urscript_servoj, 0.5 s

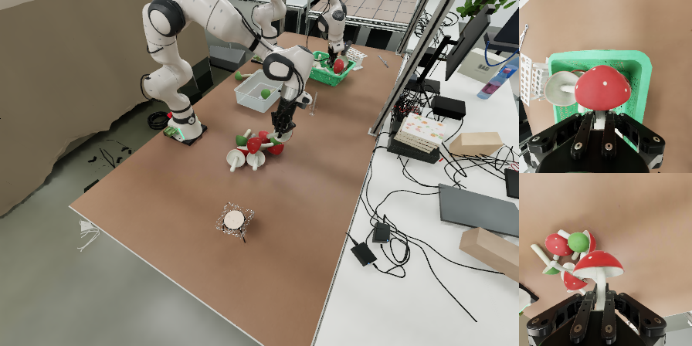R joints -4 16 15 -110 -23 113 -46, 569 -494 214, -11 -32 -94, 93 -37 2, 19. L joints -34 20 16 -118 19 130 -24, 557 424 128, 3 35 -93, -12 -93 -35, 20. Camera 851 -1144 874, -31 51 -80, 87 48 -2
servoj([-0.0676, 0.2836, 0.2606, -1.9112, -0.3951, 1.9654, -0.7959]) # right
rq_move(201) # right
servoj([-0.5912, 0.3520, 0.2852, -2.0652, 0.3266, 2.2697, -0.4154]) # left
rq_move(197) # left

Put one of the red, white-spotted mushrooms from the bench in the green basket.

servoj([-0.0683, 0.2877, 0.2604, -1.9091, -0.3962, 1.9673, -0.7942]) # right
rq_move(254) # right
servoj([-0.5934, 0.3528, 0.2819, -2.0731, 0.3226, 2.3007, -0.4179]) # left
rq_move(132) # left
